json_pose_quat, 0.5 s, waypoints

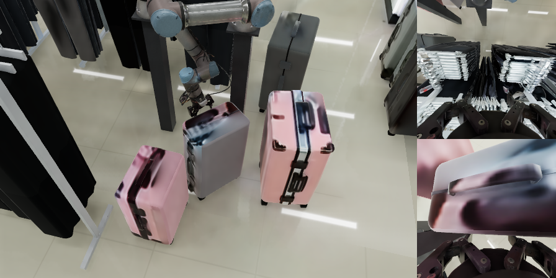R -274 -100 533, 4 -28 -96, -71 67 -23, 88. L 376 319 1382, 48 2 -87, -3 100 1, 88. Camera -1523 -431 1997, 59 15 -80, 23 -97 -1
{"right": {"position": [-0.274, -0.100, 0.533], "rotation": [0.033, 0.381, -0.914, 0.137], "gripper": 0.088}, "left": {"position": [0.376, 0.319, 1.382], "rotation": [0.250, -0.015, 0.968, 0.008], "gripper": 0.088}}

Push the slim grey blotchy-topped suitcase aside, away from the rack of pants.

{"right": {"position": [-0.355, -0.214, 0.534], "rotation": [0.064, 0.211, -0.967, 0.128]}}
